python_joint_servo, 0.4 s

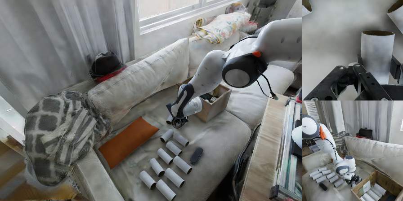R joints 1 95 -8 -73 34 167 91, 552 -92 176, 2 1 -100, 83 -55 1, 44. Camera 275 543 1071, 47 -54 -70, -79 -61 -6
arm.servo_j([0.012, 1.655, -0.141, -1.269, 0.588, 2.914, 1.593])
arm.gripper.move(0.044)

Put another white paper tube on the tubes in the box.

arm.servo_j([0.025, 1.398, -0.144, -1.564, 0.589, 2.927, 1.535])
arm.gripper.move(0.004)
